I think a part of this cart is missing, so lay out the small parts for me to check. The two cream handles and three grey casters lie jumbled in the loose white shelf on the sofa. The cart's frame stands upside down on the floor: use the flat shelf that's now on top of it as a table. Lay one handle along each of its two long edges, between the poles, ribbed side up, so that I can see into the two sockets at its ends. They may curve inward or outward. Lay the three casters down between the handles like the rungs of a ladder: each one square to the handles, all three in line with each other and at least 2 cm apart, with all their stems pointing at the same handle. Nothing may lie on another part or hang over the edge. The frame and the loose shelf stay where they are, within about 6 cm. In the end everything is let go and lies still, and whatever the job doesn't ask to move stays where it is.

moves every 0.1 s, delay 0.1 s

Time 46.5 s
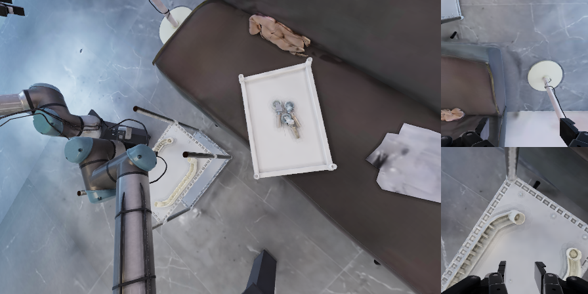C571 R366676257502600499599498488039 L302591373531588536423501564088

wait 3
R503501502
R513502508500499500500
R529504517499497500500
R550506528499495500500
R572508538498492500500
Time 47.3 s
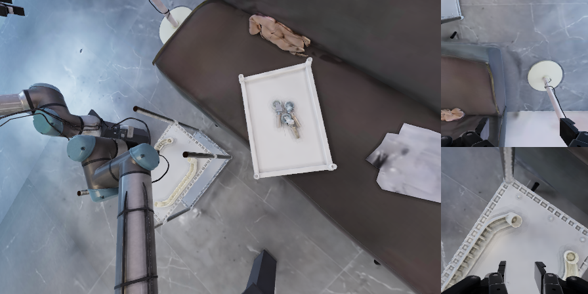C571 R369676259502600499599498488039 L302591373531588536423501564088

R593511546498490501500
R613513550497489502500
R592512539498491501500
R605513539498490502500
R619514537498488502500
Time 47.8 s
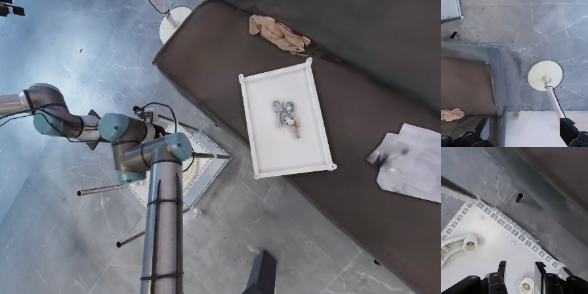C571 R395679271501600498600499498039 L302591373531588536423501564088

R597512528498490502500
R615514527498489502500
R629515524498488503500
R605513517498490502500
R620514514499489503500
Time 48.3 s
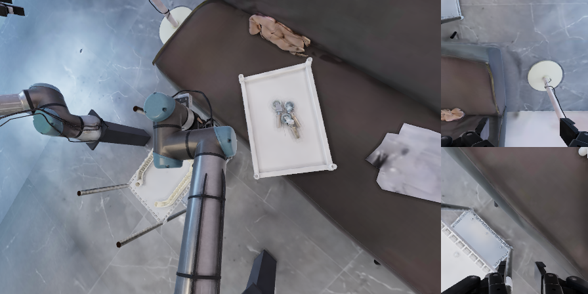C571 R429682281499600496600501509039 L302591373531588536423501564088

R630515508499488504500
R605512505499490503500
R616513500499489503500
R621514494500489503500
R629514488500488504500
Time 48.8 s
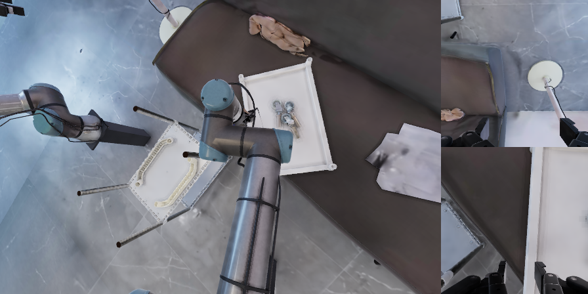C571 R464685283497600495598504520039 L302591373531588536423501564088

R602512488500490503500
R599512484500490503500
R591511482500491503500
R586511480500492503500
R576509481501493503500
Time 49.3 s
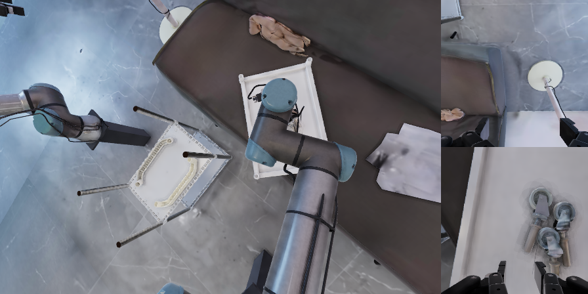C571 R496688279494600495595507530039 L302591373531588536423501564088

R557508484500494502500
R537506489500496501500
R521504493
R511503496
R505503497
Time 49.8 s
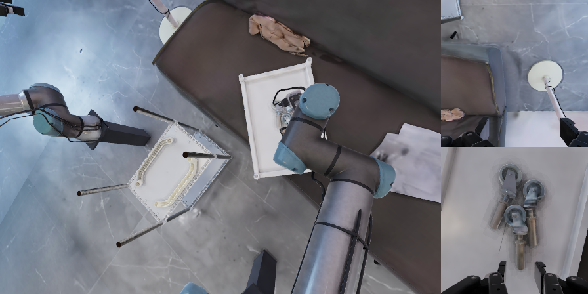C571 R512690275492600495593509535039 L302591373531588536423501564088

R503503498
R501502499
hold
hold
hold
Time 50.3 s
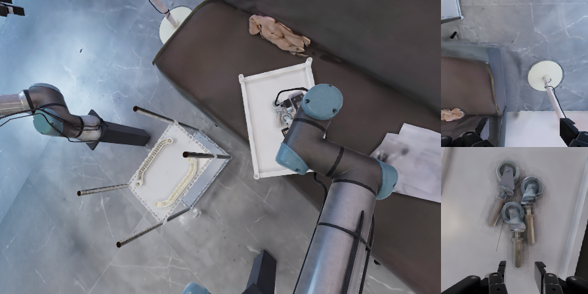C571 R514691275493600495593509536039 L302591373531588536423501564088

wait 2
R499505501
R498510501
R497515502
R496518503501500501500
R496520503
R496520503
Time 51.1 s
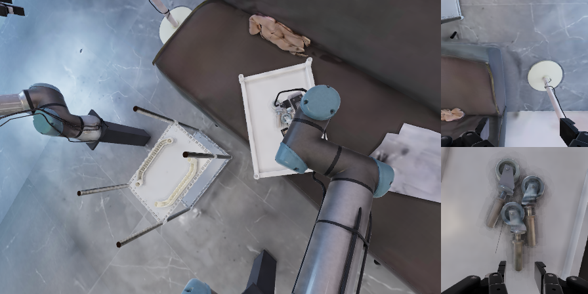C571 R513694275492600495593509536039 L302591373531588536423501564088

R496516503
R496515502501499501500
R497514502
R497514502
R497513501
